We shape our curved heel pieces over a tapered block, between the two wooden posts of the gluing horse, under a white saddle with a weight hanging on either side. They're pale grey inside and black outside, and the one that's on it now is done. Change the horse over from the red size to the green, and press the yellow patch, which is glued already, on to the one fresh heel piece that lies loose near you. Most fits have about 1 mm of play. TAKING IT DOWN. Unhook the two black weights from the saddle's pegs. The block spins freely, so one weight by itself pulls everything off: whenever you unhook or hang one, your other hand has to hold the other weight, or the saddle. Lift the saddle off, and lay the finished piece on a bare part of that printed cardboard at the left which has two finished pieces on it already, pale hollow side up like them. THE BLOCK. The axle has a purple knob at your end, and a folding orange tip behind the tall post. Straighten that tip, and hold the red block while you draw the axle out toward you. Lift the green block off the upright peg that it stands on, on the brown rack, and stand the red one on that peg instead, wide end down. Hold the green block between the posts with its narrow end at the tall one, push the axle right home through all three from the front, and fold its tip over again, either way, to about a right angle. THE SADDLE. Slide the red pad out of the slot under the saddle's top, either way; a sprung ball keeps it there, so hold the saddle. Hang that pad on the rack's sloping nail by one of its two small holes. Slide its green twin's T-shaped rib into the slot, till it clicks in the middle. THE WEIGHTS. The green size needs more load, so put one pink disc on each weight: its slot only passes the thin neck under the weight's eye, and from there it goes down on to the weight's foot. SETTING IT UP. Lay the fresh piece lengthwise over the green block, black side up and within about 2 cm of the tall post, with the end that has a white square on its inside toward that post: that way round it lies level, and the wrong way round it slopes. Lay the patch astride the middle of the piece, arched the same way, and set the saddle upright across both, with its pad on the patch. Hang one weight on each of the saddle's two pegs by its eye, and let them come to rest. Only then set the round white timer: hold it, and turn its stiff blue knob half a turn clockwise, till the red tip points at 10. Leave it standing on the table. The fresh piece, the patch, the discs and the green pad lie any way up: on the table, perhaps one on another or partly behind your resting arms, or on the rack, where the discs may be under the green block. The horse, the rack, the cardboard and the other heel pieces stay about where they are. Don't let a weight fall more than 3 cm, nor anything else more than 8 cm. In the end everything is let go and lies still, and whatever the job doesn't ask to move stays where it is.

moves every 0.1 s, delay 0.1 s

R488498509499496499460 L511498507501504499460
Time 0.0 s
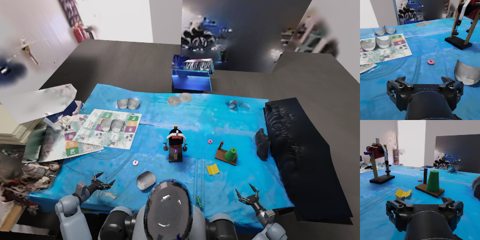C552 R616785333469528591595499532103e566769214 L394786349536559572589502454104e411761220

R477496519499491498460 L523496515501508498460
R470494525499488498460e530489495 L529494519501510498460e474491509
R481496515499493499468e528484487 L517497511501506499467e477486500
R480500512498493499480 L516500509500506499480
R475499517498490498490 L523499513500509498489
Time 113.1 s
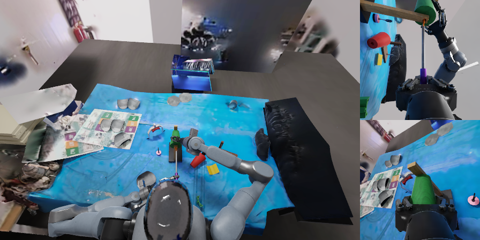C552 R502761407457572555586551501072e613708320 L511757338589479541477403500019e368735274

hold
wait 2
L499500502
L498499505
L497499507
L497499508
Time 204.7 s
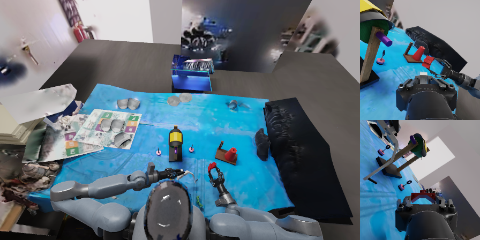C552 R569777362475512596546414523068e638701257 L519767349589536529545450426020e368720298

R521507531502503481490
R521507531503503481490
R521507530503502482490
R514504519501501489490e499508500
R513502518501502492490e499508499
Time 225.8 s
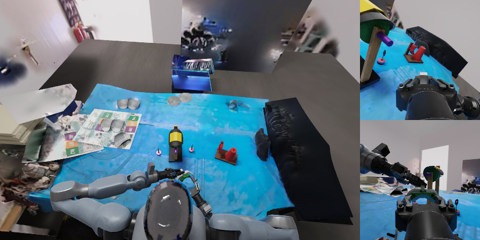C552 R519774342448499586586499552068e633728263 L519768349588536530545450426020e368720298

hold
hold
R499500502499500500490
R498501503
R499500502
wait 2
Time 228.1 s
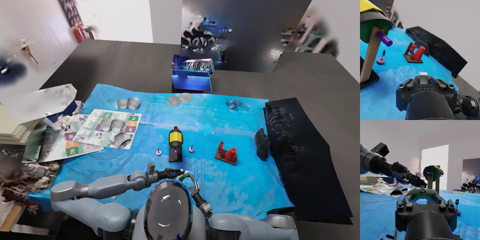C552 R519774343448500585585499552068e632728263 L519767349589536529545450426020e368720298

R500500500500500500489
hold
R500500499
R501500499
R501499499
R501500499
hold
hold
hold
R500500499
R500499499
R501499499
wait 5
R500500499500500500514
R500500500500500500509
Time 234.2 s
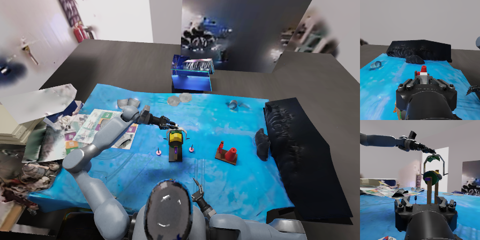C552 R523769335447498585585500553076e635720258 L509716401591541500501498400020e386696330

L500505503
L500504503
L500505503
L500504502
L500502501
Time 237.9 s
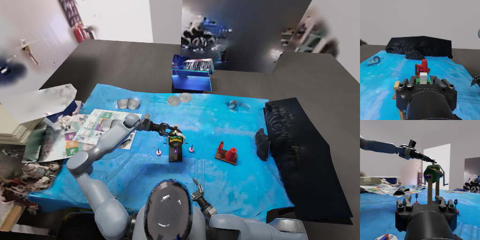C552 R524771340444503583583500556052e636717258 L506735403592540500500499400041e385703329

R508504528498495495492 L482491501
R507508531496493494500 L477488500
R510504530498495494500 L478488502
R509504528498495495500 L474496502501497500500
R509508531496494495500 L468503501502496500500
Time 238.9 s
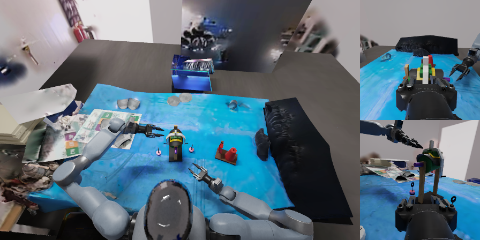C552 R531779366431525568569496572045e637711263 L483740405592538513512505401041e375706315

R509507530497495495500 L485534497
R510506532497495495500 L486535498499499499500
R511506532497495495500 L485536500
R511506532497495495500 L486537499499500499500e502517498
R510507532497496495500 L487536499499501500500e504519501
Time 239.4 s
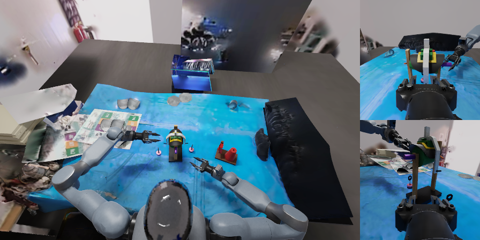C552 R534783379426536557560497580045e635716269 L476757404592536514513505401041e373711312

R510506533497496495500 L488535500498501499500
R510506532496495495500 L487533501
R511506533497495494500 L486535501499501499500
R511506533497495494500e489516524 L487537500498502500500
R511507532496495495500e487516526 L487538501
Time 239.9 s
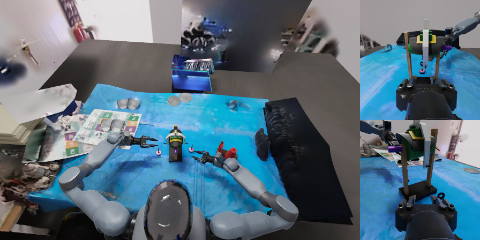C552 R537787393425547546551498586045e632722280 L471774404593535511510503401041e376719313

R511506531497497496500 L487533501499500500500
R509504522498499497500 L490523500e506514501
R507503517499498497500 L492518500499501500500e506514502
R505505515498497497500 L494515501
R505504516498498497500 L493516501
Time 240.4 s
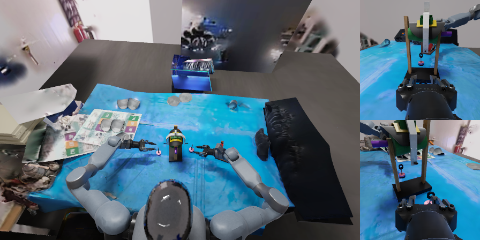C552 R540789403425553539546500589045e627726290 L467786404593535509509502400041e380725315

R505504513499499497500 L494513500499500500500
R504504510499499498500 L495510500
R503503507499498499500 L497508500
R503502507 L497507499
R503502506500499498500 L498506499499501499500
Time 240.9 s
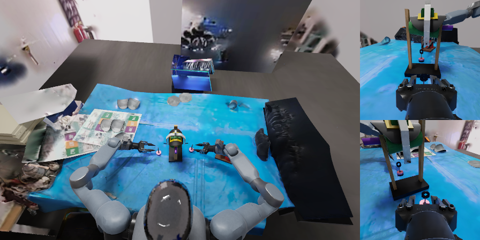C552 R542791407425556536544500590045e624727296 L465791404593535509509501400041e382728317

R501502505 L498506499
R501501506499499499500 L497507500
R502503505 L496506499
R502502504 L498504499
R501502502
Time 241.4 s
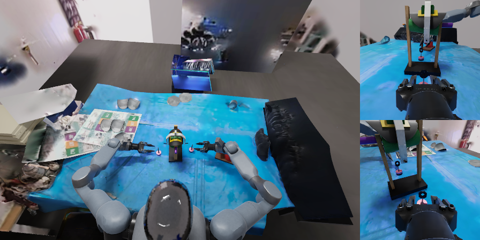C552 R542791409426557535543501590045e623727298 L464793404594534508509501400041e383729318

hold
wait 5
R495504501 L507502499
R490507503500501499500 L512503499
R491506502 L512503498
R493506501 L510503499
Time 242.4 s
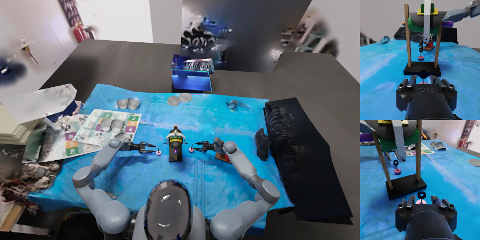C552 R540793411426558535543500590045e622728300 L467794404594534508508501400041e384729318

R494507502 L508504501
R493507502 L509503500
R497505501 L505502500
R498504501 L504502500
R498505501 L505503500
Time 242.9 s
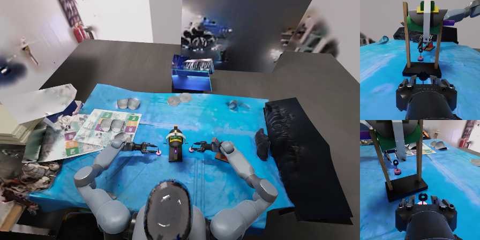C552 R537794411426558535543500590045e620729301 L470795404594534508508501400041e385730319

R496506501 L506503500
R496506502 L506503500
R497505502 L506502500
R499503501500500500474 L503502499500500500477
R501502500500500500474 L501501499500500500477
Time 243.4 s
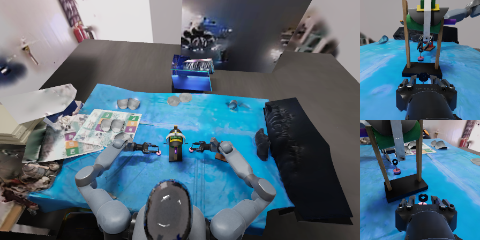C552 R535796412426558535543500590038e619730302 L472796404594534508508501400036e385731319

R501501500500500500481 L501501500500500500482
R500501499500500500491 L501500500500500500490
R500501499500500500491 L501500500500500500490
R500501499500500500491 L500500500500500500490
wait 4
R500489499 L500492500
R500477499499499500490 L500483500
R499464496500491501490 L501470501501501500490
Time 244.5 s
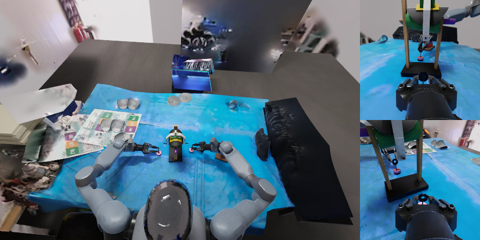C552 R536795410427559533543502590028e619728303 L472795403594535507508499400028e384729319

R497453495502484501490 L503461502501502500490
R501455496503482500490 L506454501501504499490
R501458494502481500490 L506451500501505499490
R500460494501481500490e487489523 L508455501501504499490
R499460495502482501490e485488524 L510460501502503499490e498494500
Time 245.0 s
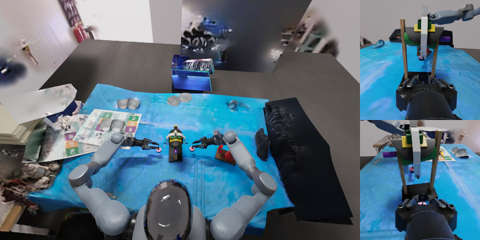C552 R535776404420559507510501600028e618722310 L474776403594535502503499400028e381724318

R495471500502490502490 L511476500e500500500
R495485504501497501490 L508487500
R493494502 L505497500
R493493502 L505496501
R494492502 L505496501
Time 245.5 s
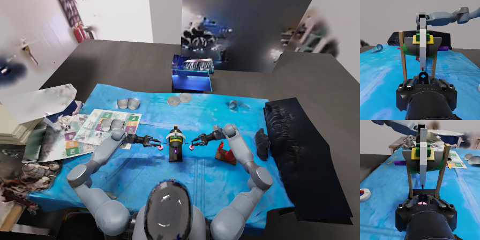C552 R533770403419558500500501600028e614719315 L478771403594535501501500400028e381723319

R493492502e501490503 L505495501
R492492501e501489504 L505495501
R495492502502499500490 L504495501
R498493502 L502495501
R499494502 L501496502
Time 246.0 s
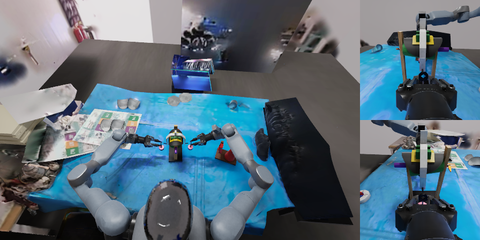C552 R530769403419558500500500600028e615717316 L479771402594535501501500400028e381723319

R499495502 L500496502
R498495502 L500496502
R498494502 L500496501
R499495502 L500497501
R499497501 L500498501
hold
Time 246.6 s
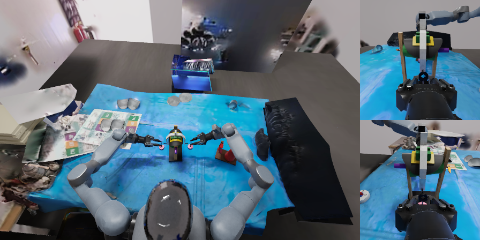C552 R530768403419558500500500600028e615717316 L479770403594535501501501400028e381723319

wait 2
R497499500 L503500500
R494500500 L505500501
R492500499 L507501501499500500490
R492501498500501501490 L508501500
R493502498 L507502500
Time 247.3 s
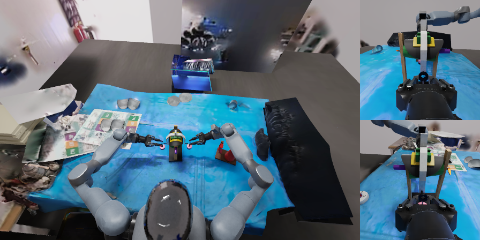C552 R527767404418557501500498600028e614717316 L481770403594534501501500400028e382723320

R494504497 L507502500
R497503499e501494501 L505502499
R497502499e500494502 L505503498
R497502499 L505503498
R497502500 L505503498
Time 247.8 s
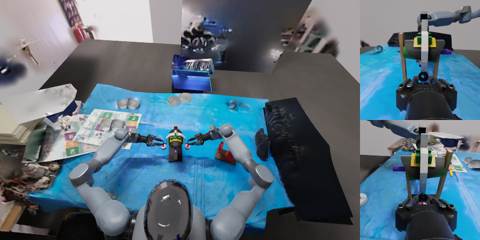C552 R525768403418557501500499600028e614716316 L484770404594534501501500400028e383723320

R497503499 L505504498
R496504499 L506504498
R497504499 L506504498
R498504498 L504503498
R501504499 L502503498
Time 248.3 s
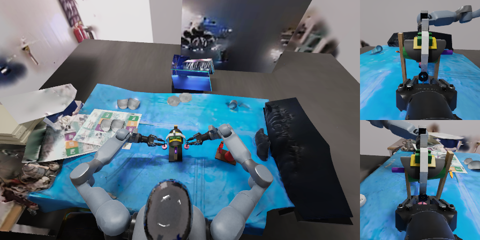C552 R523768403418557501500498600028e614716317 L485770404594534501501500400028e383724321

R501504499 L501503498
R501504499 L501503498
R501504499 L501503498
R501503499 L501503498
R501503499 L501502498
R501503499 L501501499
R501502499
R501502499
R501502499
R501502500
R501502500
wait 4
L501503499
L501506498
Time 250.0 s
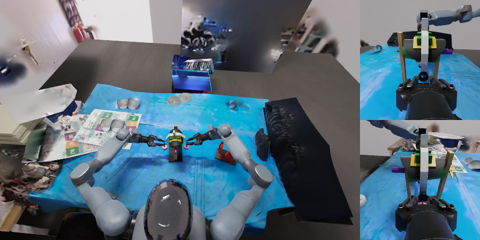C552 R523768403418557501500499600028e614717317 L485771403594535501501500400028e383724321

L501507498
L501506498
R499495501 L497504501
R499495501 L498504501
R499495501 L500504501
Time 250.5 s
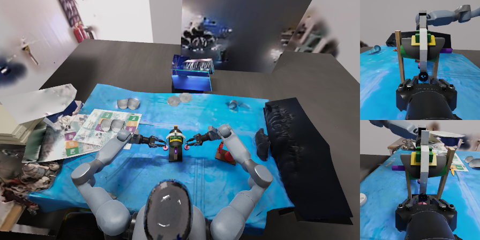C552 R524770403418557501500499600028e614717317 L487772402594534500500500400028e384725321

R499496501 L500504501
R499497500 L501503501
R499498500 L501503501
R499498500 L500502501
L498501501
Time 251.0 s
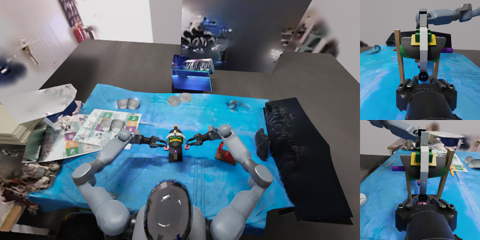C552 R524769403418557501500499600028e614717316 L489773402594534500500500400028e384725321

L497501501
L496501501
L497501501
L497501501
L498500501
L498500501
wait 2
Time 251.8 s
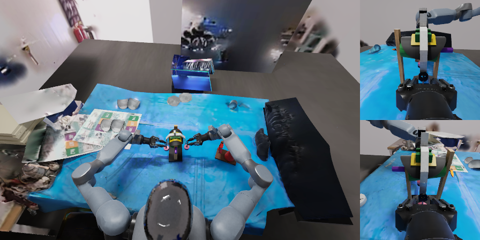C552 R524769403418557501501499600028e614717317 L488773402594534501501500400028e384725321

R498501500
R495501500500499499490 L500499501500498499490
R494501500
R495503500 L502500499
R498506500 L505499500
R499505500500500500519 L504499500500499499518
R500504499500499500519 L503499500500499499518
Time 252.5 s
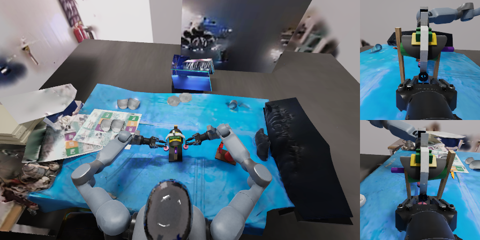C552 R521769403418557500500499600030e613717318 L489774403594534502503500400030e384725321

R500504499500500500516 L502500500500500500515
R501504499500500499505 L500500501500499500505
R501504499
R501503499
R501502499
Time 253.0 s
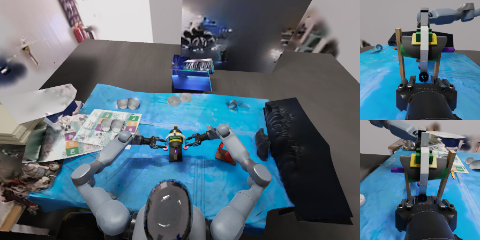C552 R521769403418557500499498600045e613717318 L489774403594534503503500400044e384725320

hold
hold
hold
hold
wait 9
R500500500500500500473 L500500500500500500473
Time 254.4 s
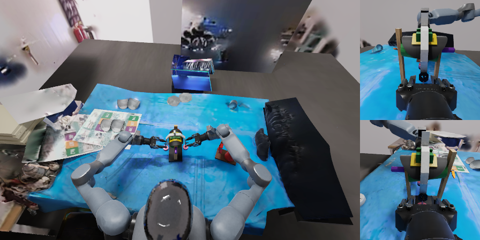C552 R521770403418558500499498600045e613717318 L489774403594533503503500400044e384725320

R500500500500500500473 L500500500500500500473
R500500500500500500480 L500500500500500500480
R500500500500500500491 L500500500500501500490
R500500500500500500491 L500500500500501500490
R500500500500500500491 L500500500500500500490
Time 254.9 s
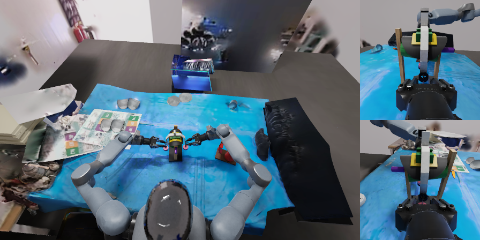C552 R521770403418558500499498600028e613717318 L489774403594533503503499400028e384725320

R499501500 L500499500
R499502500 L501498500
R499502500 L501497500
R498503501 L502496500
R498504501 L502496500
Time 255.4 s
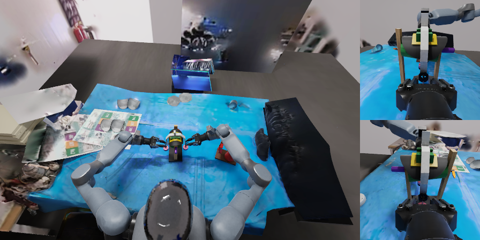C552 R521770403418558500499498600028e613717318 L489773403594534503503499400028e384725320

R498504501 L502496500
R498503501 L501497500
R498503500 L501498500
R499502500
hold
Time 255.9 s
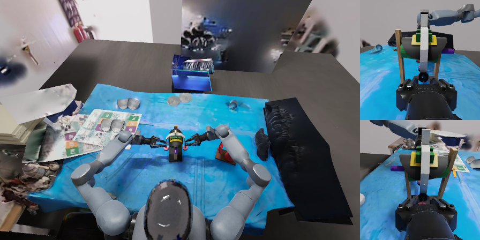C552 R520771403418558500499498600028e613717318 L490772403594533503503499400028e384725320

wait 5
R500501500500500500519 L500500500500500500518
R500500500500500500519 L500500500500500500518
R500500500500500500516 L500500500500500500515
R500499501500500500505 L500500500500500500505
hold
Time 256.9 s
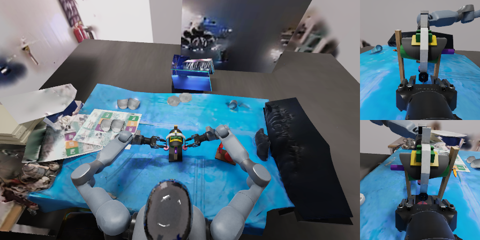C552 R520772403418558500499499600045e613717318 L490772403594533503503499400044e383725320

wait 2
R505496500 L492497500
R510492500 L483494500
R514489501 L472491498
R515487502 L467490496501501501500
R512489502 L472493497
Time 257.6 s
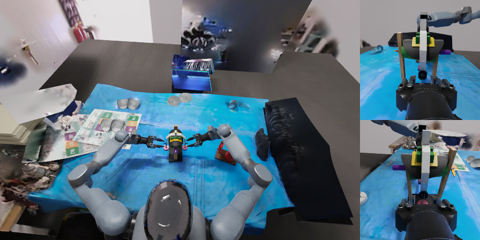C552 R525769402419558500499499600045e614716317 L480769401594534502502499400044e380723318

R514490499 L486501485503505504489
R517489495 L494510470504509507489
R518488495500500502500 L498511466504510507491
R507497487500499503540 L501512465504510507500e493499490
R500507480500499502540e512499486 L502514463505511507500e493500490
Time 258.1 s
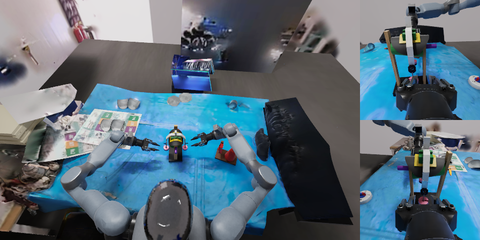C552 R532765400418557500499498600055e618714313 L476772390590544494490506401034e376719313

R497513476499499502540e512500484 L503513464504510506500
R496514474499498502525 L504513464505511507500
R495515472500498503513 L505514462505512508500
R495513475500499502505 L505511468504510507500
R495514473499499502500 L505510469505511508500
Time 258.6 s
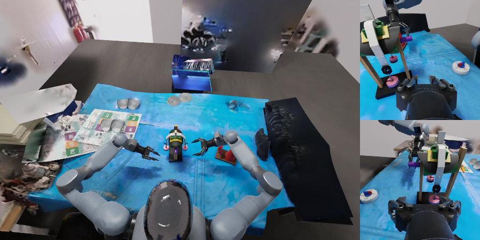C552 R531772389416554499498499600098e623716305 L477778373581555482471512405034e373718310

R493515470499498503500 L506512466507512509500
R495514477499498502500 L507507474505509506500
R495513476499499502500 L507507474505509506500
R494514472500499503500 L507510472507512509500
R496513476 L508506477505509506500
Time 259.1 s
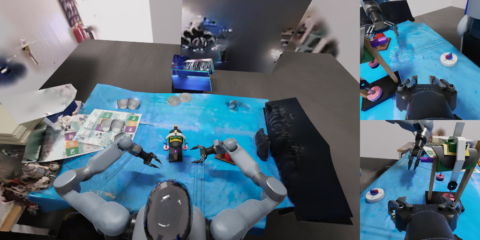C552 R529779377414551497496499600098e626718298 L479783361568569477453518414034e373716309

R494513476499498502500 L510505478505509506500
R493513473499499503500 L509509475507511509500
R495512477e504509486 L509504479505509506500
R493512476499499502500e503509486 L509504479505510506500
R492512473500499503500 L509508477507512509500
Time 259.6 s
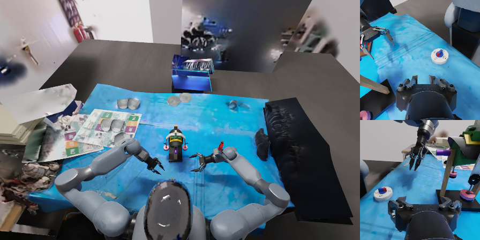C552 R526784366412548495494499600098e629720292 L483786352556579475439520424034e374715312

R494511476 L510505479505510506500
R494512476499498502500 L509504480505509506500
R491513473500498503500 L508508478507511509500
R494513476 L510504480505510506500
R493511475 L509504480505509506500
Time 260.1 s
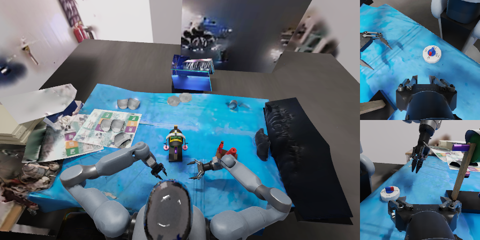C552 R523791354411544492492501600098e630722286 L488788342542587476424519438034e378715318

R491512473500499502500 L508507479508511509500e513492519
R492510475499498502500e501507489 L509504479505510506500e511490517
R492511476499499502500e501508489 L508504482506510506500
R490511474500499503500 L509506481508511508500
R492509476 L509504480505510506500
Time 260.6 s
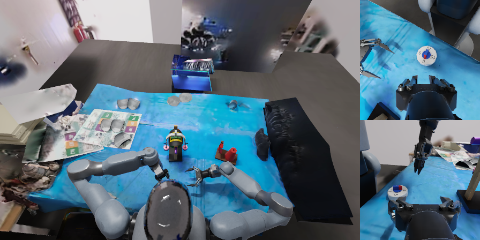C552 R519797342409541492490499600098e631724281 L493791334526595482413516454034e385712327

R492509476499499502500 L507504482505509506500
R490511473500499503500 L508506481508511508500e529484529
R492511476 L508504481505510506500e524480525
R493509478 L505504485505509506500
R492508480500499502500 L506505486506508507500
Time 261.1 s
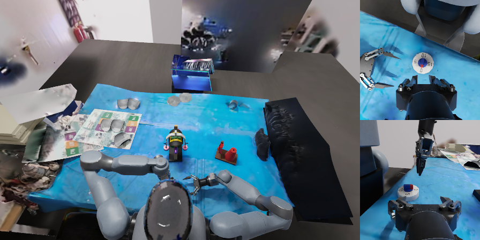C552 R515801333408539491489499599098e631726278 L496793327514598489406510469034e397707338

R491509475498499502500e499508491 L507505482505509506500e534482524
R495506486e499507493 L503503490503506504500e522478515
R495503490500500501500 L501502494503505504500
R496504491500499501500 L502503493503504504500
R495504489 L502503492503504503500e522483511
